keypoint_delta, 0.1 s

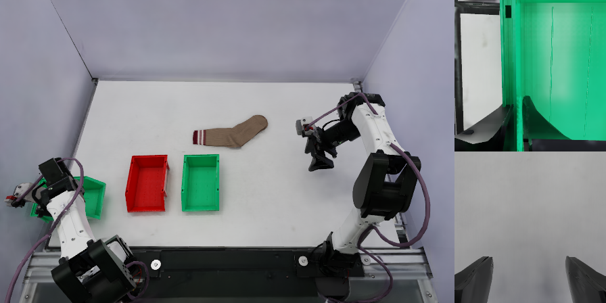R 266 803 470, -65 75 -7, -2 7 100, 62. L -472 856 303, -63 77 0, -4 -4 100, 3. Camera 946, 1 85 52, 100 -1 0

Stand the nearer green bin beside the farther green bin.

R500499502500500502501499502 L500500500500500495500500504
